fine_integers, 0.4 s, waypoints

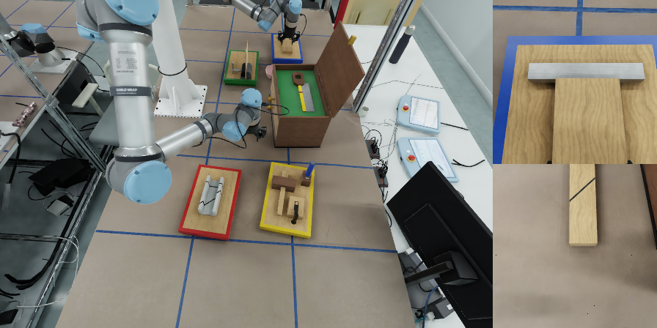R 405 -348 93, 1 20 -98, 100 -1 1, 63. L 615 551 62, -1 34 -94, 100 1 0, 67. Camera 415 -1131 1006, -2 57 -82, 100 5 1
40451,-34777,9325,-21268,-21053,-2265,6252,61475,55125,6168,-20147,-20434,-3511,6658

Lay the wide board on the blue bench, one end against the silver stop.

40439,-34780,9337,-21270,-21056,-2259,6228,61412,55252,5713,-20147,-20446,-3503,2647
